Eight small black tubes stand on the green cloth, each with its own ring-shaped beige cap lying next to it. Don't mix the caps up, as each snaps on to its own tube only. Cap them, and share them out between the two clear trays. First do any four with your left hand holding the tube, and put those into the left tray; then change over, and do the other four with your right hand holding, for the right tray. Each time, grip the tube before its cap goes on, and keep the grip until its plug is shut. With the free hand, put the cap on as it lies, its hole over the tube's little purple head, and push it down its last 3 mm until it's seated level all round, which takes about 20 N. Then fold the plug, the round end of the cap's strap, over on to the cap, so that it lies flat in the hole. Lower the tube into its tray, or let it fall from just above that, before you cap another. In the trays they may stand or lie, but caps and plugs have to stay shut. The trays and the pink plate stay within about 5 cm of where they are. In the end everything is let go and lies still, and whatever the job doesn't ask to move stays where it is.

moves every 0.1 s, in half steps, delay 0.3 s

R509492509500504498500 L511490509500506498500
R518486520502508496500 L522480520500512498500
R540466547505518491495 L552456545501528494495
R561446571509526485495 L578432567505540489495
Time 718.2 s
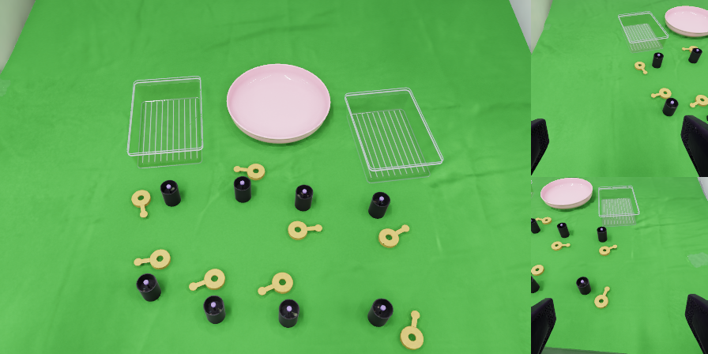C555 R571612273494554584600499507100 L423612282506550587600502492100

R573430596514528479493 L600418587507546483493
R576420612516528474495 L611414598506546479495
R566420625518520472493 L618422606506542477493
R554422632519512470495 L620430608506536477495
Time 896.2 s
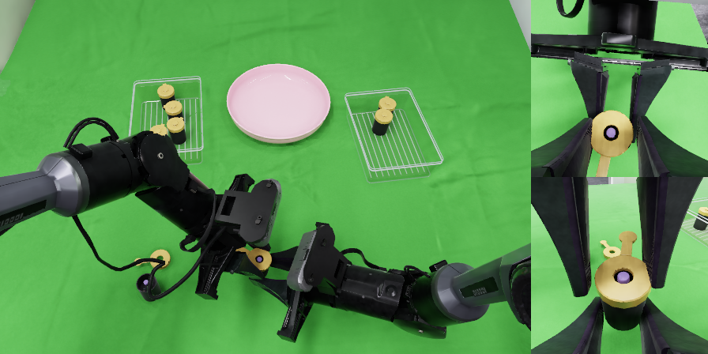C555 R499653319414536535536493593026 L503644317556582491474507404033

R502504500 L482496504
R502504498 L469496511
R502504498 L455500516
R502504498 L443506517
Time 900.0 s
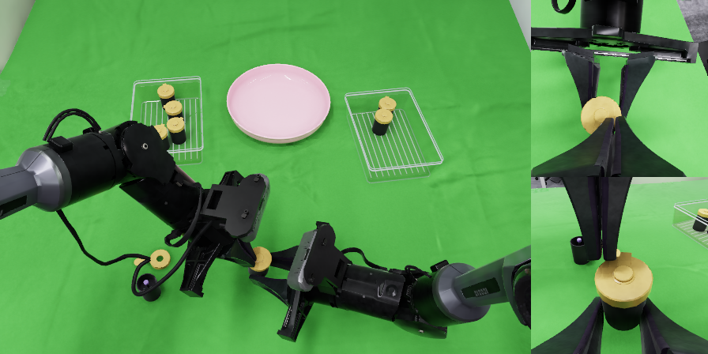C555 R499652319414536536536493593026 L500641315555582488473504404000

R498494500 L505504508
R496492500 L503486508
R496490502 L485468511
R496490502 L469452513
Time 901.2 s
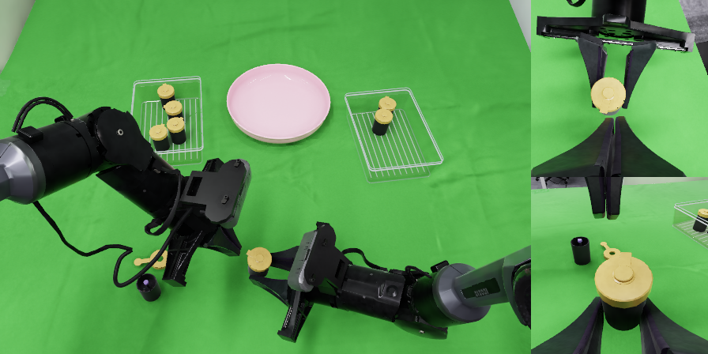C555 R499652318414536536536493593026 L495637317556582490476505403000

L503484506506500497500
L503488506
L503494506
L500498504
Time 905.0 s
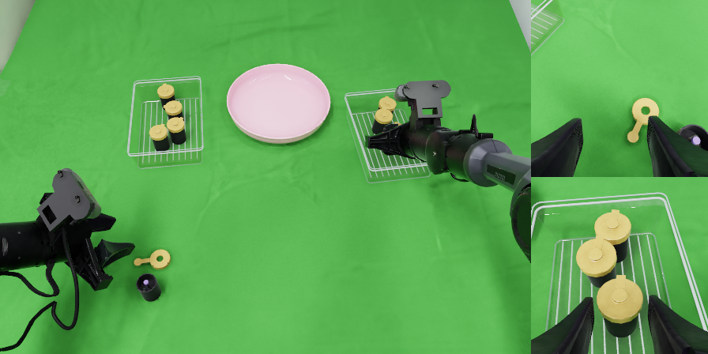C555 R566665391494568573600501507041 L449655333554570548563505422048

L507504485496500496500
L505504489
L503502494
hold
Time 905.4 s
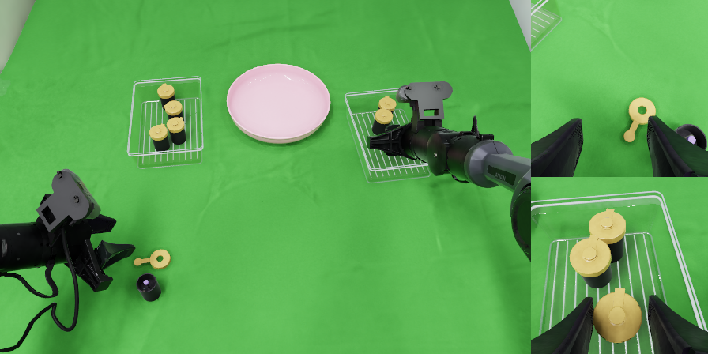C555 R566666391494568573600501507041 L450655332554570547563503422048

hold
hold
hold
R501492494
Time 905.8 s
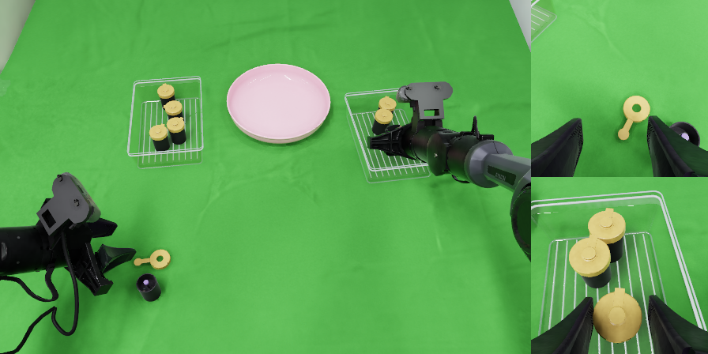C555 R566666391494568573600501507041 L450655331555570546563502422048

R501482488
R501462466
R501442448502500500500
R501434424508500499506
R500438408514500501506
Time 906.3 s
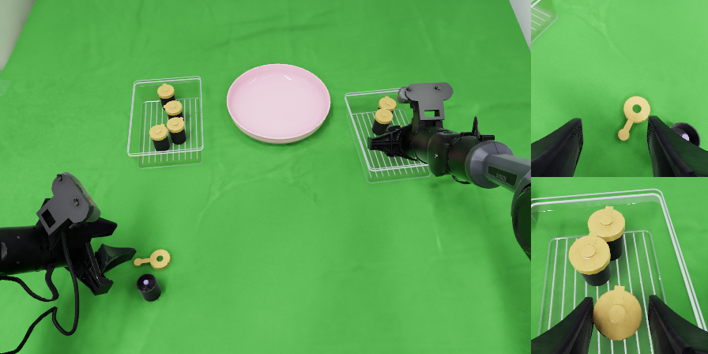C555 R566666391494568573600501507041 L450655331555570546563502422048

R476454408518496500506
R450466414518490500500
R402478435514478501500
R363486452512470501500
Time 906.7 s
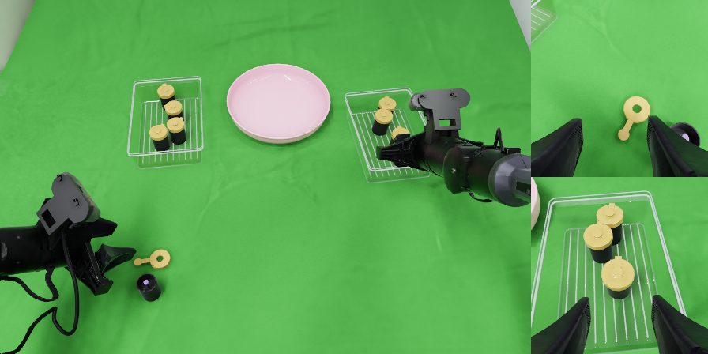C555 R567657378494566575600501507047 L450655331555570546563502422048

R342492458508464503500
R335494455508462503500
R338498444506462503500
R337502434506460503500
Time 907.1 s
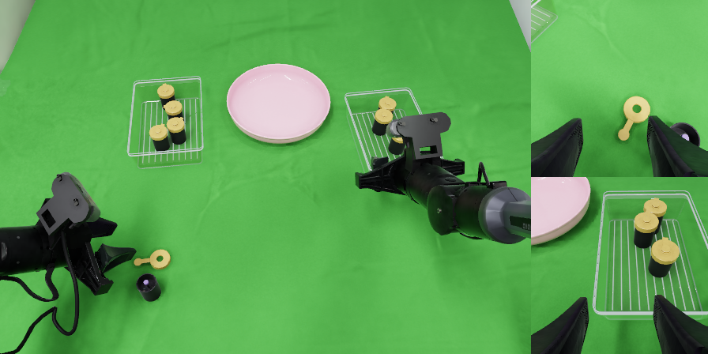C555 R552654367485560579598500518049 L450655331555570546563502422048

R342506424504460502500
R348510415502460502500
R353512405502460502505
R358514398502462502505
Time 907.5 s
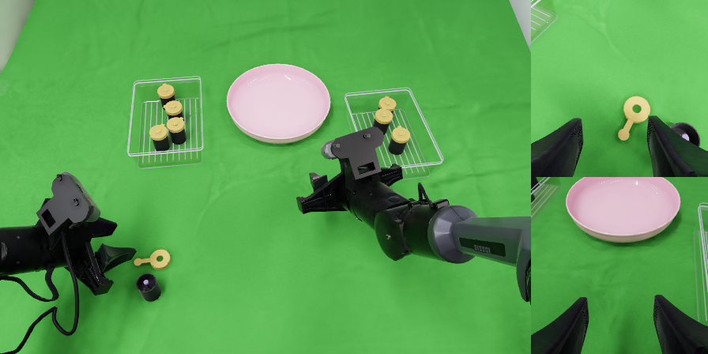C555 R525653360467556576592500539049 L450655331555570546563502422048

R365514390502460502500
R371512383502462502500
R380512374500462504500
R386512370502460504500
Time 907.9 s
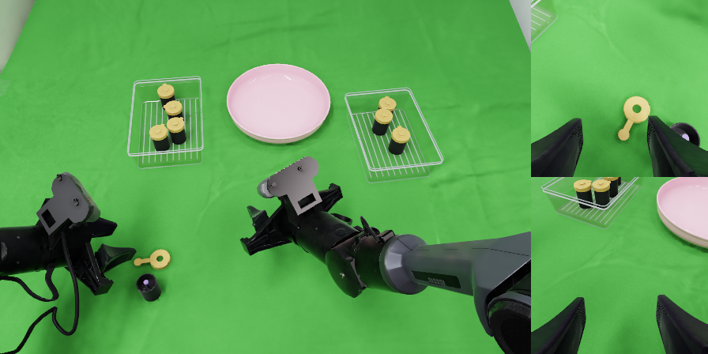C555 R501654345450554568581500559054 L450655331555570546563502422048

R400518377500464502500
R409526384500468502500
R428542418500476502500
R443556451500484502500
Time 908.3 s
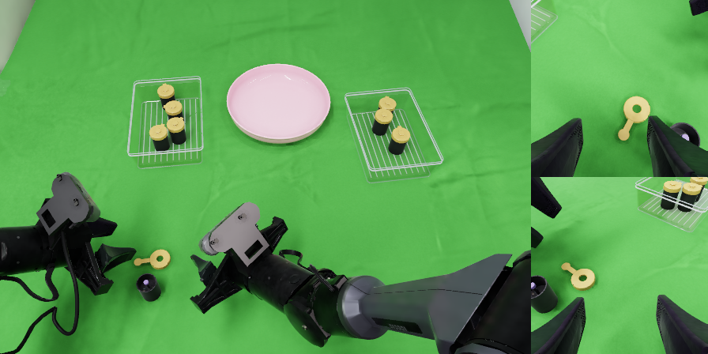C555 R480655326435551557566499575054 L450655331555570546563502422048

R462550481500492502500
R472536497
R480514498
R486504495
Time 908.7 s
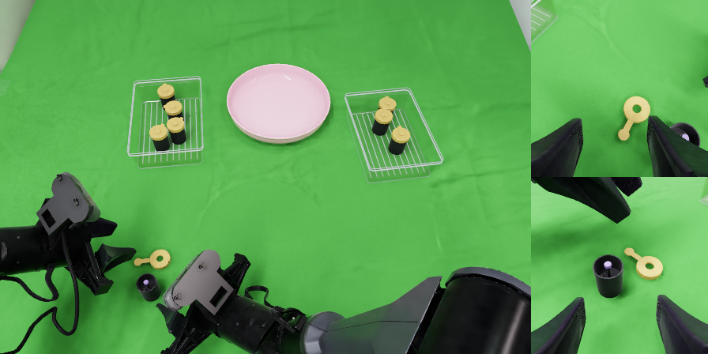C555 R469663314429551548555499583054 L450655331555570546563502422048

R489498493
R491496493
R491496493
R491498491
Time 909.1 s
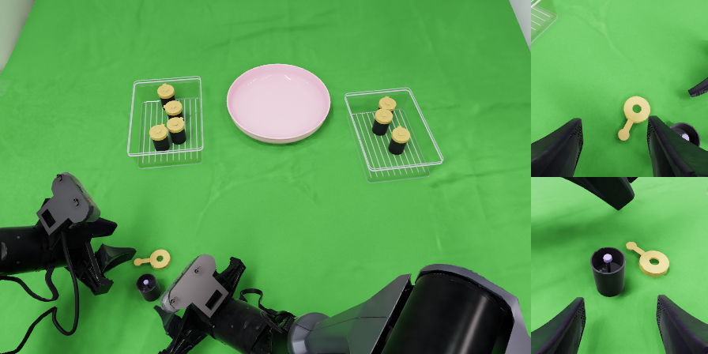C555 R468667315429551548555499583054 L450655331555570546563502422048

R491498493
R493498495
R498498496
R500500498
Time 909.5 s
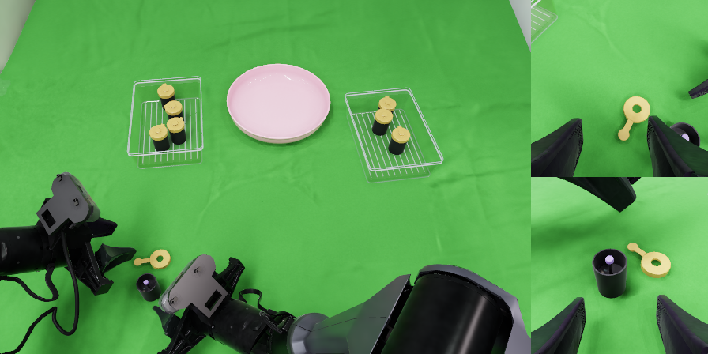C555 R467666314428550548555499584054 L450655331555570546563502422048

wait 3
R492504503
R485508507
R469518515
R461528518
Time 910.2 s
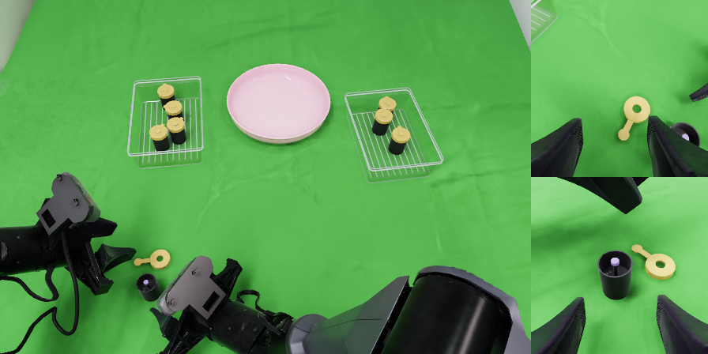C555 R466666314427550547554500584054 L450655331555570546563502422048

R467538515495500494492
R477544512495500492492
R489538507495502492495
R496530504495502494500
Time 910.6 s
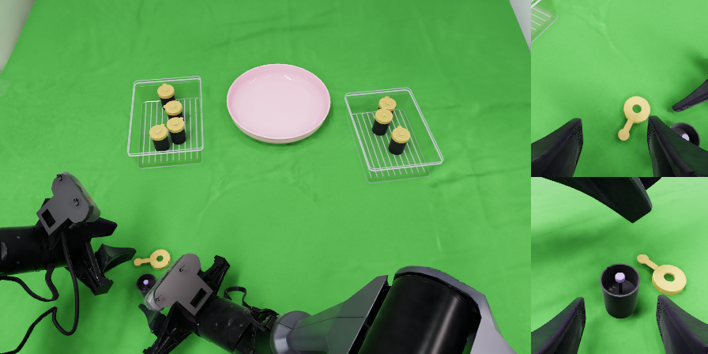C555 R462668316426548547554500584054 L450655331555570546563502422048

R502520502
R504514502
R508514501498502496468
R508514501498502496468
